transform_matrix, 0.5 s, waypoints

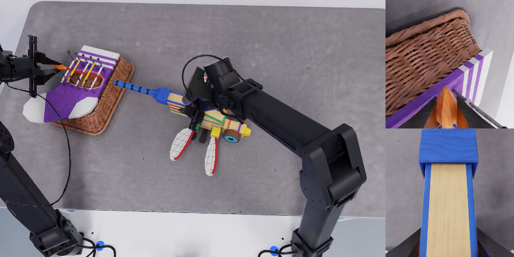R 370 20 96, 20 67 -72, 96 -29 -1, 31. L 488 402 103, 52 -54 -66, 69 -18 70, 15. Camera -12 -14 824, 39 1 -92, 3 -100 0
right matrix: 0.221 0.956 0.195 0.370 0.681 -0.294 0.670 0.020 0.698 -0.015 -0.716 0.096; gripper: 0.031
left matrix: 0.495 0.695 0.522 0.488 0.823 -0.184 -0.537 0.402 -0.277 0.695 -0.663 0.103; gripper: 0.015

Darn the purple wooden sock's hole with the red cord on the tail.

right matrix: 0.405 0.822 0.399 0.360 0.578 -0.569 0.585 -0.029 0.708 -0.006 -0.706 0.099; gripper: 0.016
left matrix: 0.496 0.694 0.522 0.473 0.823 -0.185 -0.537 0.417 -0.276 0.696 -0.663 0.120; gripper: 0.036
